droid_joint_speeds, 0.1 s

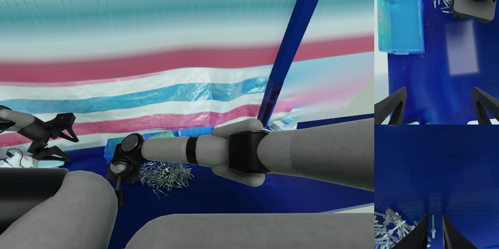R joints -34 -27 -82 -48 -63 -9 -70, 386 261 13, 15 0 -99, 5 100 1, 15. L joints 19 112 6 -98 40 -22 -64, 416 426 150, 5 -46 -88, -99 -11 0, 73. Torso joints 658. Base. Camera 63 62 618, 70 0 -71, -1 -100 0

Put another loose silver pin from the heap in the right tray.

[0.00, 0.00, 0.00, 0.00, 0.00, 0.00, 0.00, 0.82, 0.00, 0.00, 0.00, 0.00, 0.00, 0.00, 0.00, 0.18, 0.000, 0.000, 0.000, 0.00]
